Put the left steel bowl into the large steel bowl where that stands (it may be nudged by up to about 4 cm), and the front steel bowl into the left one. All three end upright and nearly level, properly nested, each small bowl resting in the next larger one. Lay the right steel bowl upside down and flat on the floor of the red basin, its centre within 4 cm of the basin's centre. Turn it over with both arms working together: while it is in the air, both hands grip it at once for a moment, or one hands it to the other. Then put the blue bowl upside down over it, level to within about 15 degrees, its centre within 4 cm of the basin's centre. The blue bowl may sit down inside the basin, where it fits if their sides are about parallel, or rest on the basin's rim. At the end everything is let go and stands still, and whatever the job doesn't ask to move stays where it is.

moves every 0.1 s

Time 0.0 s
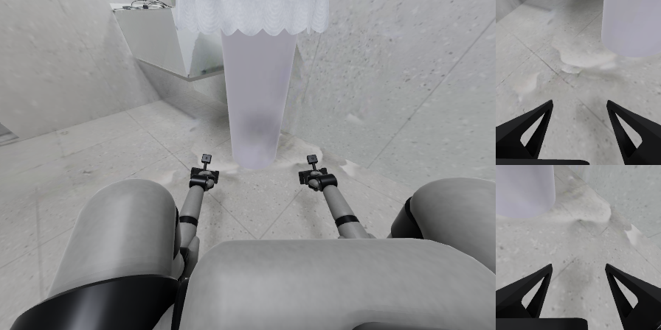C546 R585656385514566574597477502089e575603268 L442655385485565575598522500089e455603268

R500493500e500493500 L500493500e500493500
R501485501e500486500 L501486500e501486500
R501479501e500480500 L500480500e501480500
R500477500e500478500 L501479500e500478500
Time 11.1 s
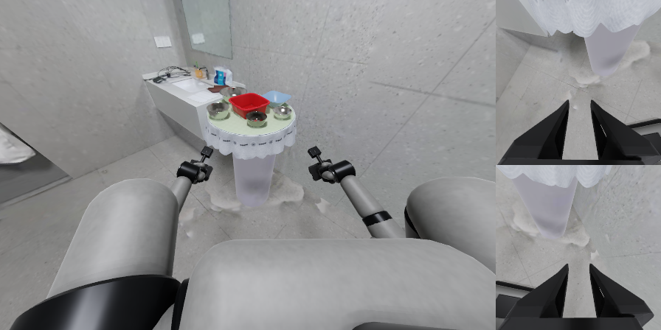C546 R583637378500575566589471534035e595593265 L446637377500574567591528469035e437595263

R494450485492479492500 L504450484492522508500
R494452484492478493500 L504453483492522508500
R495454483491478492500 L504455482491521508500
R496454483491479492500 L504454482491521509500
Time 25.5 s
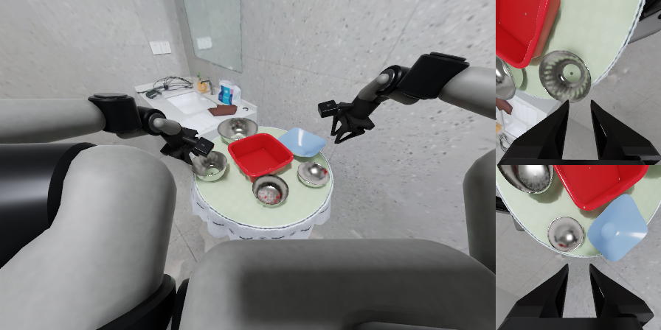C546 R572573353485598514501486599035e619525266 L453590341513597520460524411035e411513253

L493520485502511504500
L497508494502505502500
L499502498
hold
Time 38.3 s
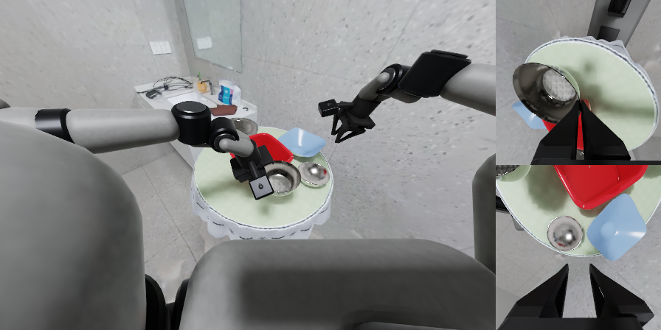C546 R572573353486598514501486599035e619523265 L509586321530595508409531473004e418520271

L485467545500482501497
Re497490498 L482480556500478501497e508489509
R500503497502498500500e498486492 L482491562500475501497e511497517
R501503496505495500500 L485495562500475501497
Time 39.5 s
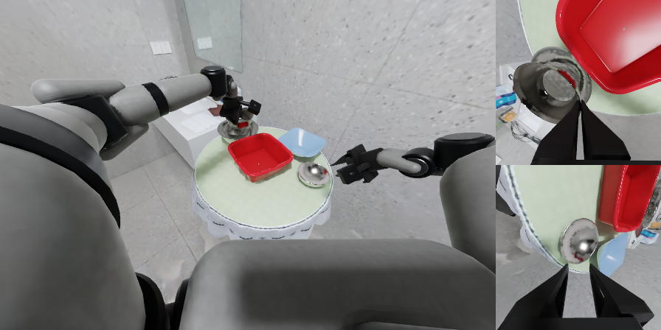C546 R576597336463581545455442568035e615505247 L486583395506595530480530407004e441529299

R508521483509489500500e503508497 L498509535500486500497
R503511492507493500500 L500505523500491500497
R496500499505496501500 L503501510499497500497
R498501497 L501500503
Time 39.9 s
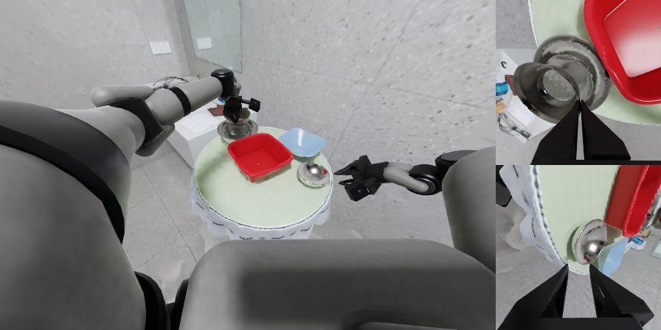C546 R578601333460577549450437559035e615506247 L485587404503596529492530405004e450532305

R498501496 Le498503500
R498501497 L498498500e497503500
R499502497 L499498500
R499501497 L498500499
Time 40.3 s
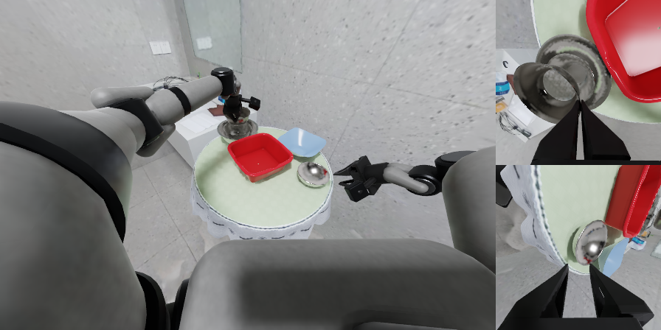C546 R578601333459577549450437559035e615506247 L485585404503595530492530405004e450533305

R499500498
hold
hold
hold
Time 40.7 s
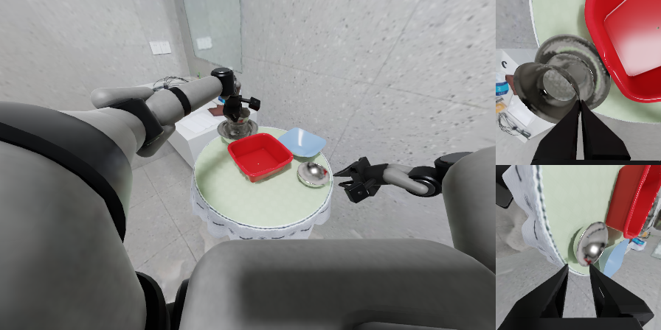C546 R577601332459577548450437559035e615507247 L485586404503596529491530405004e450533305

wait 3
R498502502 L500503499
R496506503 L500508499
R492514507 L499518498500500501497
R492521511 L499526498
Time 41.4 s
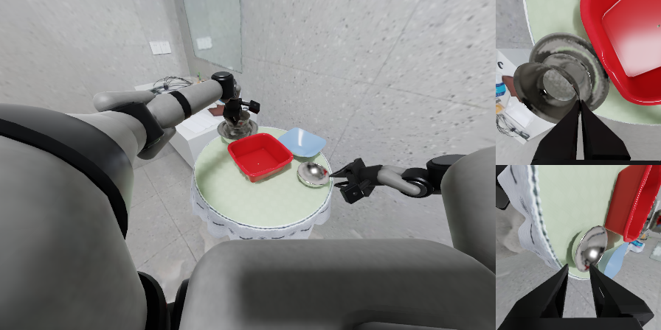C546 R574605333457577548450436558035e617510249 L485590403503596528491528405004e449535305

R492523512 L500529500
R492520513 L501529501501500501497
R496514511501501499494 L502521502
R498509508500501499494 L505516501
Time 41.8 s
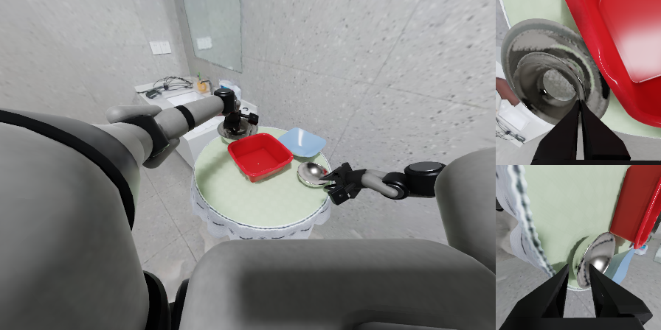C546 R570612336456577547450436558031e619518253 L484602402501596527491527404004e450540305

R502504505500502499485 L504509502
R504501505501502498489 L503505502
R504500503501502498476 L503501502
R504499503500502499483 L503499502
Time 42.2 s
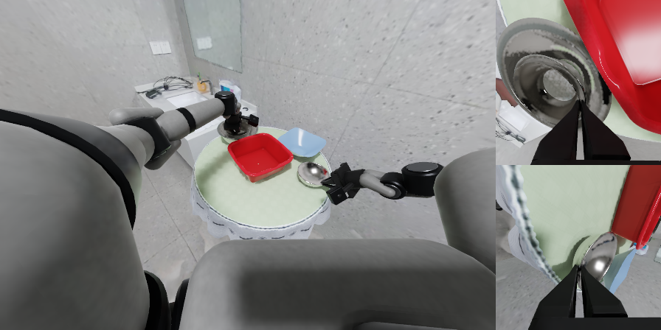C546 R570612337457577548450436558003e619519254 L484603402501596528491528404004e450541305

R503499503500502499494 L503499502501500500514
R503501501 L503499502501500499507
R503501501 L503499502
R503501500 L502499502
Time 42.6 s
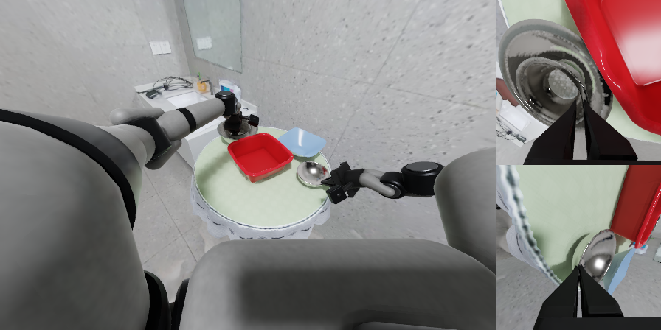C546 R570612338458576549450436558001e619519254 L484603403501596529491529405010e450541305

R502501500 L501499501
hold
hold
hold
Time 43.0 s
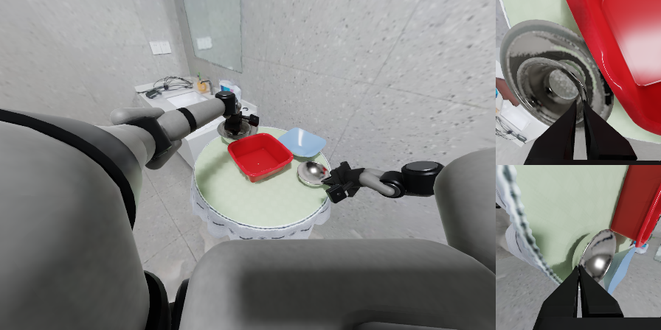C546 R571612338459577549450436558001e619519254 L484603403501596529491529405010e450540305

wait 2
R500494500501500500499 L500496499
R499489500501499499499 L500492498
R493471505505498497499 L501480495501501500500
R489455509508498494499 L502471491
R482438518513497492499 L507456490504503498526
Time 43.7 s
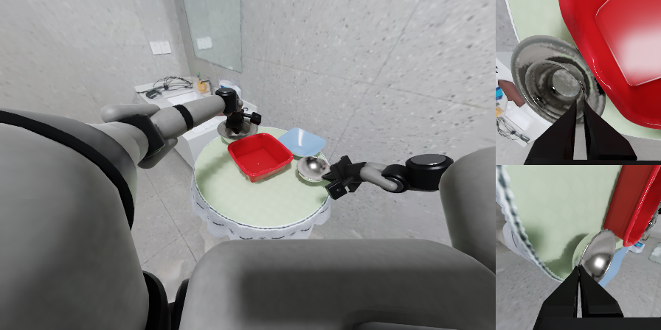C546 R568603340463577552446437555001e618514251 L488597400504595531488531406015e447538304

R481432522515496490499 L511450487505506496526
R476435528519495487499 L516444485507508494517
R473443530521494485499 L518444484508509494500
R466459534523493482499 L521441485510510493500
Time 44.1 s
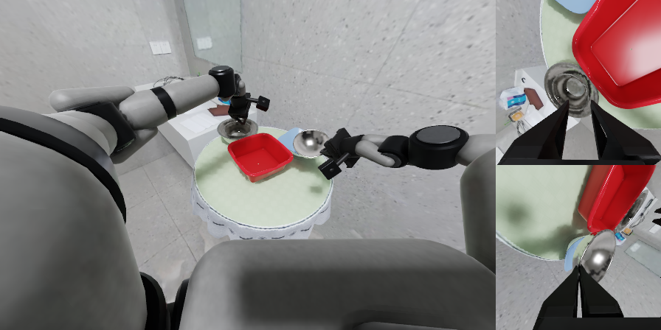C546 R563582351477569569430439537001e617512251 L497577394516591538479541411035e440531299

R457467538526492481499 L523440486511510493500
R450472541528490481499 L523442485510511493500
R450477539527490481499 L523443484509511493500
R452481539526491481499 L521447486509509493500
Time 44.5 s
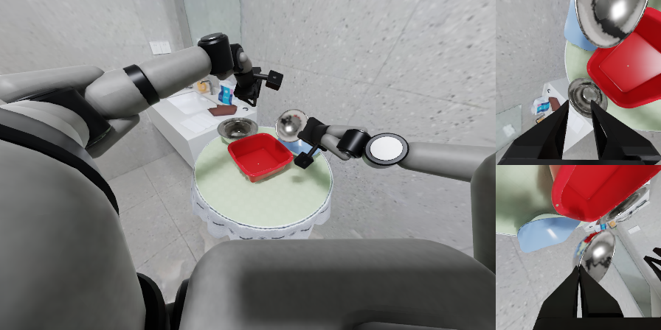C546 R547574367487545588411455510001e618529265 L508554388532583546471555421035e435526296

R455481540527492480499e482535547 L519452488508508494500
R456478536525491481499e477521543 L513467491505506496500
R457471534524492482499 L507478494504504498500
R467466527519493486499 L502489497
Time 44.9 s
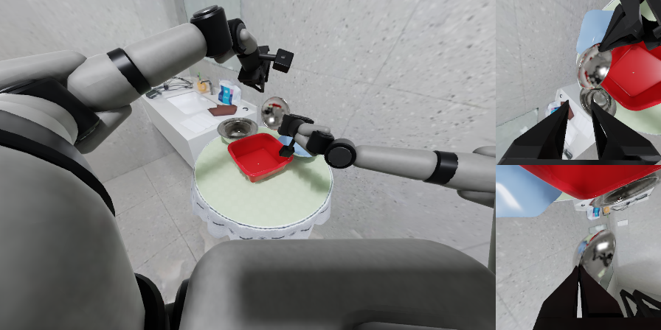C546 R534568381488519598403478492001e611540279 L513543385540577549469562428035e434523294

R474479515511494490499 L500494499
R487488506506496494499 L498497500
R494493503503498496499 L498497500
R494495500501498498499 L498497500
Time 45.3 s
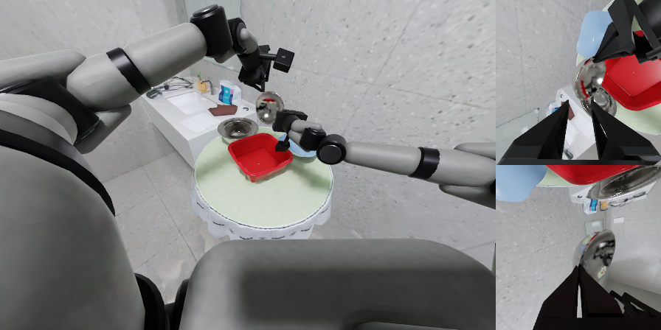C546 R531565384487513598402483489001e609542283 L513543385541577549468562428035e434523294

R494495500501498498499 L498497500
R496496500501498497499 L499498500
R496496500501498497499 L499498500
R496495500 L500498500
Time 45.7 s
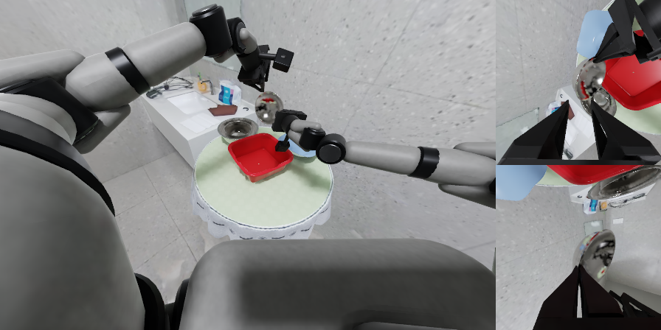C546 R530565384487513598402485489001e608542283 L513542385541577549469562428035e434523294

R497496500
R498497500
hold
hold
L503502502501501500500
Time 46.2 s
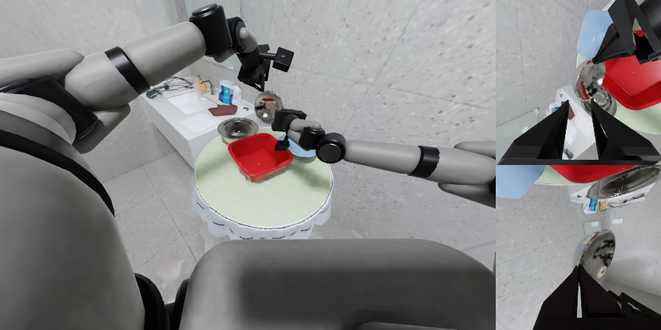C546 R530564384486512598402486488001e608542283 L513542385541577549468562429035e434523294

L506505504502501500500
L512511509504502500500
L517516513506503500500
L517522513503503500500
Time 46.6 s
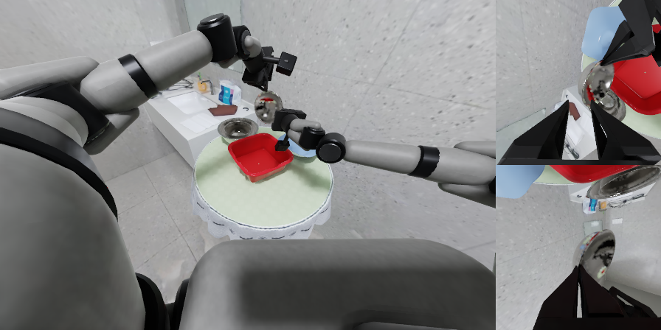C546 R530564384486512598402486488001e608542283 L517545389542574553467567434035e436525296

L516522512501502500500
L511513510501501500495
L509508506501501500495
L506504503501501500484
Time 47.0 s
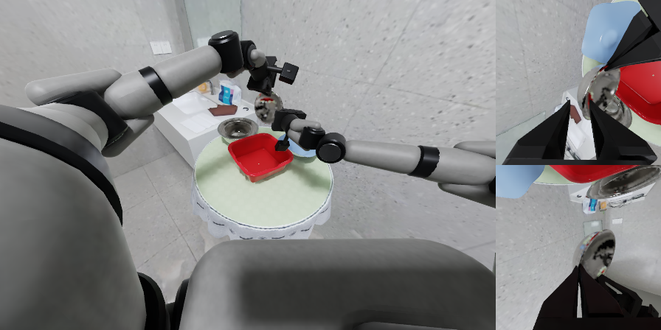C546 R530564384486512598402486488001e608542283 L520549392542573554466568435028e439528299

L503503501500501500488
L503503500500501500476
L502503500500500500483
L502501501500500500494
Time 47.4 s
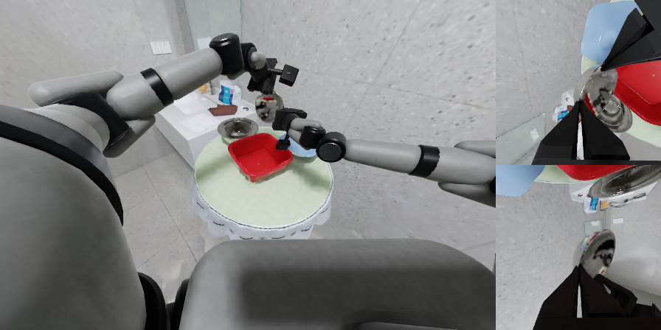C546 R530564385487512598402486488001e608541283 L521550392543573553465567435003e439529299

R499501498 L502500501
R499500498
R499499499
R498499499
R498499498
R498499498
R498499499
R499498499500499501526
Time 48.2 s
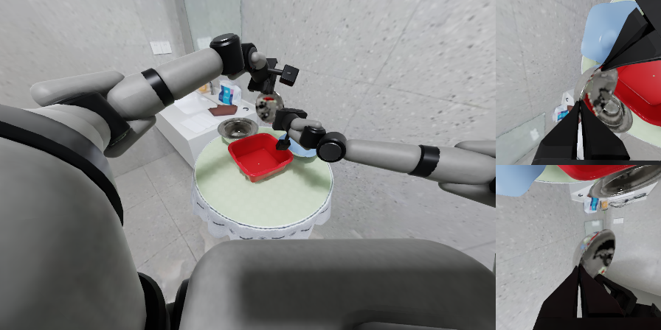C546 R531564385487512598402486488004e608541283 L521550392543573553465567435003e440529299

R499499498500499501526
R499500497499500501520
R503500499
R504499493500501500510
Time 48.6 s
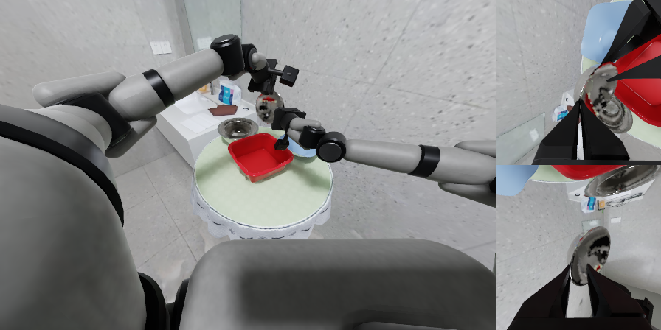C546 R528563383484511598402485486028e609541283 L521551392543573553465567435003e440529299

R506499488500501500510
R511500476498501501506
R517499469497503503500
R527506471491504507500
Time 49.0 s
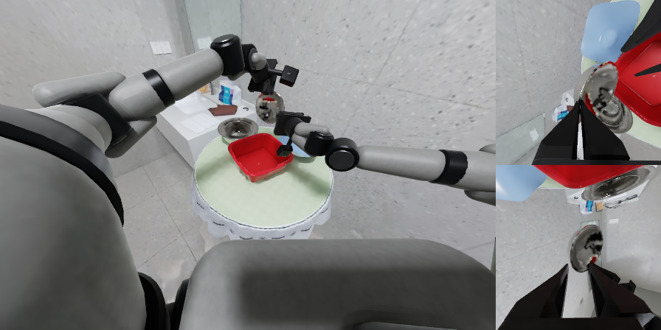C546 R530563373484514598403482486035e612537277 L521551392543573553465567435003e440529299

R535514479486504511500e512469471
R545525492480504516500e509467472 L499501498502501498498
R551527501477505519500 L499503495504503496498
R555524508477507520500 L497510489508507493498
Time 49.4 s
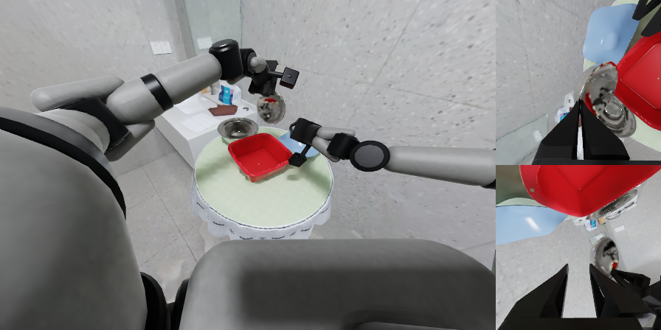C546 R544573369480538590410457498035e616527267 L522551391548568555466572440003e437532298

R555529506475506519500 L493515486511509491498
R553535504473504520500 L490520482514511487498
R553533504473505520500 L488522481517513485498
R553534503473505520500 L488524479518514485498
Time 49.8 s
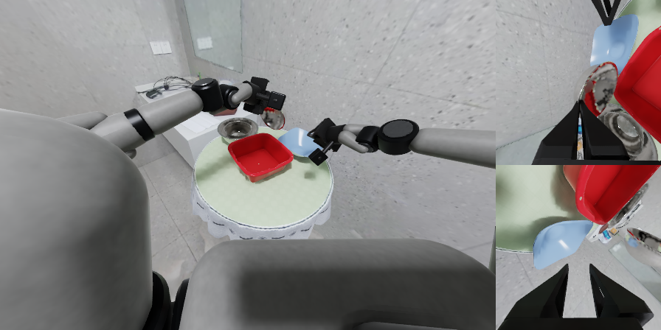C546 R563585371470562572425437522035e617523264 L521558383569544557472590465003e427541290

R549532502474505521500 L489525478517514485498
R545530502476505520500 L491520480515512486498
R536527502478503519500 L492517483513510488498
R523521501484502514500 L494512489509507492498
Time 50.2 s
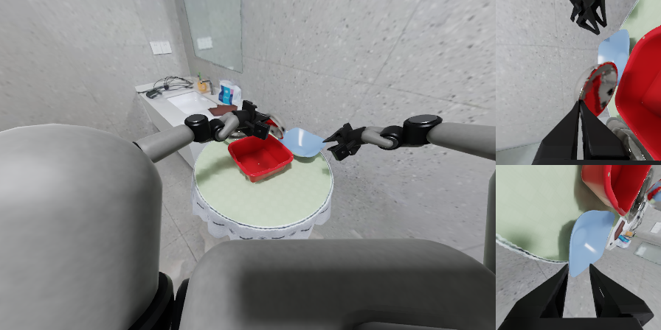C546 R581595372456572553444432547035e617527268 L519566375584518551486598488002e423551285

R516515501489502508500 L495506493505505495498
R503506499494500505500 L498501497502502498498
R501501501498500502500 L498498500
L499498501
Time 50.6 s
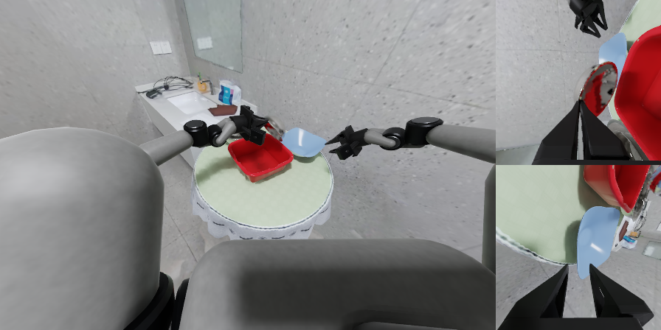C546 R583598372452573548448432551035e617531271 L518567374586514549489599492002e423554284

R502500499 L499498501
R502500499 L498498501
R502500499 L498498502
R502500499 L498498502
L499499501
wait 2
R499502502 L500505500
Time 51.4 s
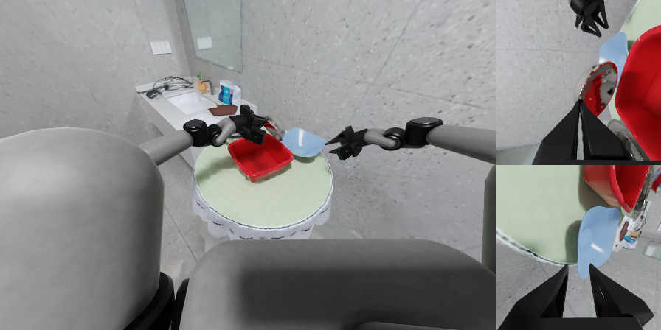C546 R583598372452574548448432552035e617531271 L518567374586514549488599492002e423554284

R497506504 L499510500
R492513509 L500521499
R487519512 L500532498
R487521513 L502538498
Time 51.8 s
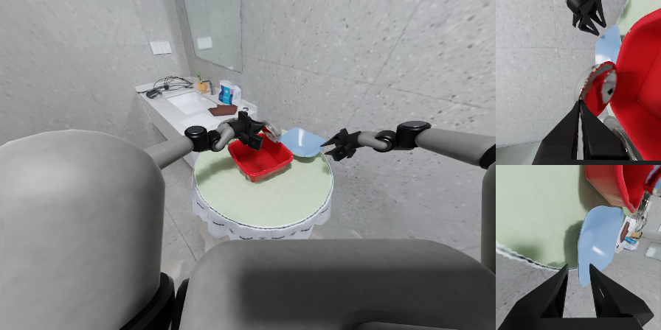C546 R580603375451573547448432552035e615535274 L516575375585514551488599494002e424557284

R488519513 L505539496
R494513512501501499494 L505534497
R496507509501501499494 L505530496
R500503506501502499485 L505523496e509522497
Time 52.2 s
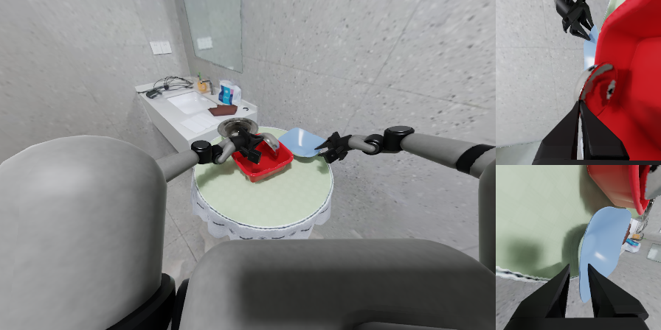C546 R577608377450573547448432552027e614540277 L516589375585514551488599493002e426564283

R501501505501502499489 L505517497e508521497
R502500504501501499476 L505511497
R501499504501501499483 L505507497
R501499503501501499495 L504502498
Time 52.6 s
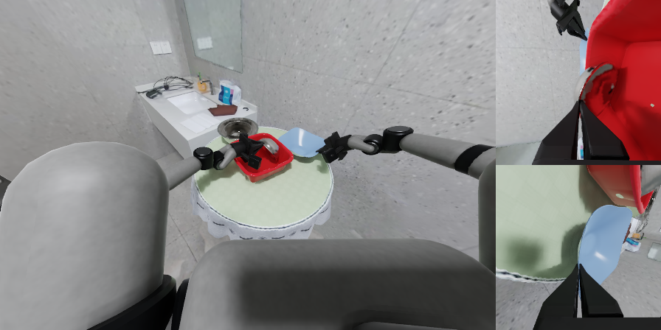C546 R577608378451573547448432552001e614540277 L516594374586513550489599492002e428569282

R501499502 L504500498
R501499502 L504501498500502500514
R502499503 L504502498500502500508
R502499503 L501505498494500512513e496492500
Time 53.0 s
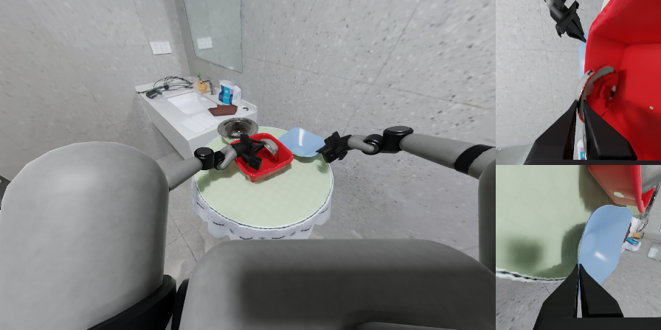C546 R577608378451573548449432552001e614540277 L517595374586517549486599491011e428568283

L499507497487500523506e490477502
L495505497486500527515
L490506499488500526512
L490511497488500522521
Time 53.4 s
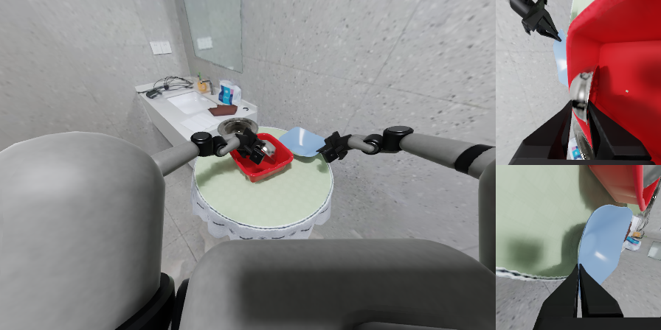C546 R578608379452573548448432552001e614540277 L516597373574552543455585475028e426559285

L492511496490500519516
L494512497491500517524
L496512498491500516517
L499510500491500515524
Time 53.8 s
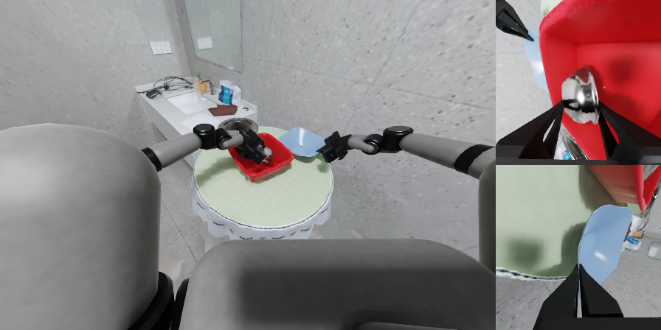C546 R578608379452573548448432552001e614540277 L513603372559573534437568464056e427554288

L502508501492500515516
L502508500492500514521
L502508499492500513514
L502504500495500508508
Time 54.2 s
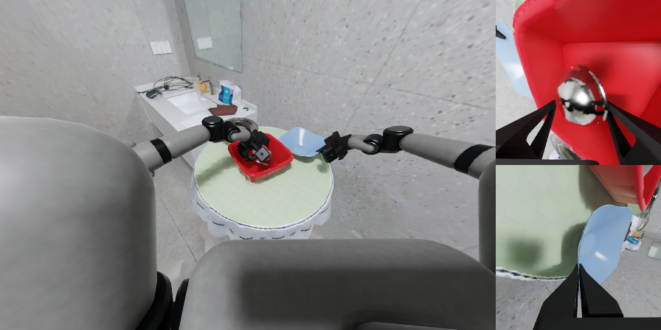C546 R578608379452573548448432552001e614540277 L513607372545586526426552457079e432552293

L502500500499500503500
hold
L499501499
hold
L499501499
hold
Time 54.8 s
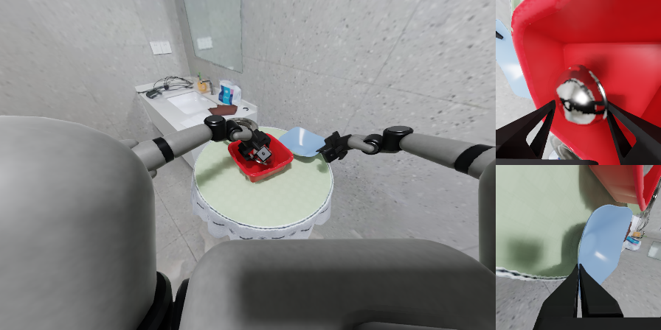C546 R578608379452573548448432552001e614540277 L514607372544586525425551457080e432552293

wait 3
R503497501 L498497499
R506495503 L497495499
R509483504 L495490497
R512472504 L493486496
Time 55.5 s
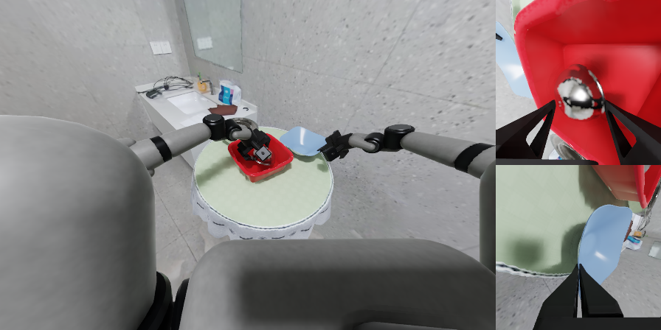C546 R579606380452574548448433552001e614539277 L513605371544586525425550457080e431550293

R505456504503498498499 L490476497500499499460
R499449503507498495499 L488469497499498499460
R488453500513496489499 L490456503500494498470
R480460500518496484499 L493446508501490497490
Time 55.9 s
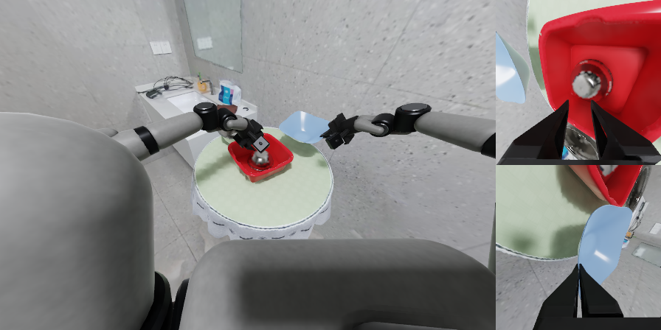C546 R575589382458572556438433541001e615531274 L510593370544586526429551452036e428544291

R473470497522494481499 L499437512502488496500
R471474497523494479499 L502435515502486495500
R471474499524494479499 L504434516501485494500
R470473499524494478499 L505434515501486494500
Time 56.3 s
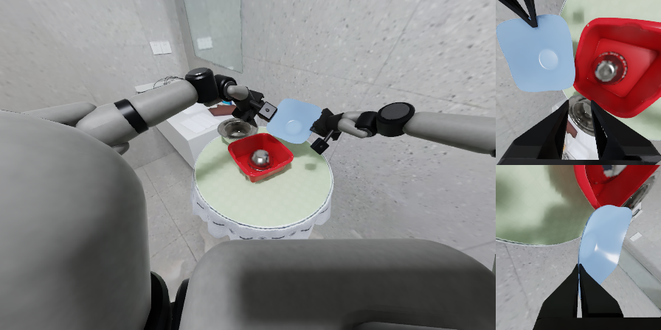C546 R561580381471560575417445513001e616526270 L509568377543582536444556439036e428535291

R471474499524494478499 L506434515501486494500
R470475498524494478499 L510433514502486494500
R469475499524494479499 L510438512501488494500
R465474499524493479499 L509444511501489494500
